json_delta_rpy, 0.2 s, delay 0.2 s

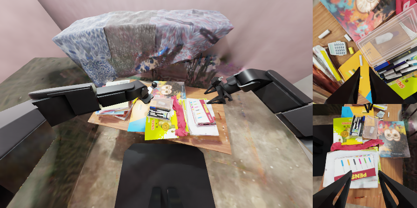R 497 -239 168, 3 58 -81, 100 -6 0, 63. L 543 107 66, 15 -12 -98, -68 -73 -2, 21. Base. Camera 217 23 572, 51 4 -86, 2 -100 -4

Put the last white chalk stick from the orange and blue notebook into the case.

{"left": {"position": {"x": 0.5, "y": 4.7, "z": -9.3}, "rotation": {"roll": 0.1, "pitch": 0.2, "yaw": 0.8}, "grip": 0.22}}
